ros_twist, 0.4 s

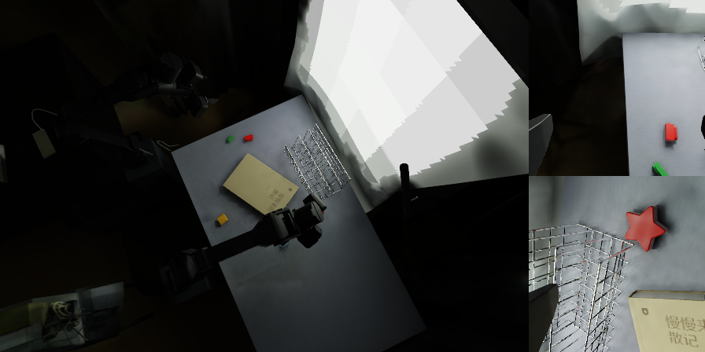R 466 -239 187, 50 11 -86, -83 -22 -51, 86. L 352 249 280, 76 0 -64, 0 -100 0, 86. Camera 293 -323 1193, 11 24 -96, 91 -42 -1

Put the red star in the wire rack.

right_twist: {linear: {x: 0.061, y: 0.002, z: -0.099}, angular: {x: 0.53, y: 0.37, z: -0.82}}
right_gripper: {position: 0.086}
left_twist: {linear: {x: 0.000, y: 0.000, z: 0.000}, angular: {x: 0.00, y: 0.00, z: 0.00}}
left_gripper: {position: 0.086}
